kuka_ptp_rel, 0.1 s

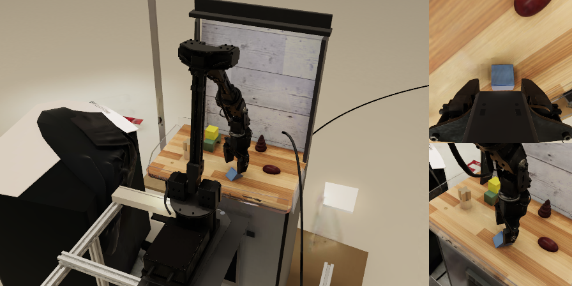R joints 0 9 43 2 38 35, 243 -7 39, 0 0 -100, -61 -79 0, 50. Camera -589 -269 723, 76 29 -58, 36 -93 0

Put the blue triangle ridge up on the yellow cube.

PTP_REL {A1 -0.09, A2 0.05, A3 -0.11, A4 -0.03, A5 0.06, A6 -0.08}
GRIP(50.8)
